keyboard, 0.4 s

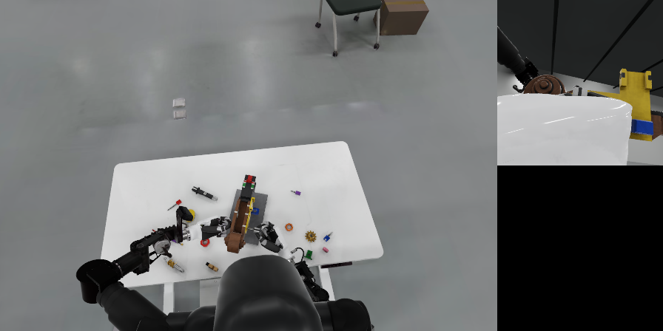R 11 1019 308, -76 -65 5, 18 -15 97, 16, tips -57 135 183, -64 171 194, -55 135 143, -77 133 138, -98 136 136. L -86 1018 328, 92 -34 -20, 35 47 81, 3, tips 22 141 188, 27 165 198, 30 137 150, 52 135 148, 72 138 148. Camera 1229, -2 87 50, 100 2 0

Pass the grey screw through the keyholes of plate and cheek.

R> a6 r1 w2 x16 L> x1
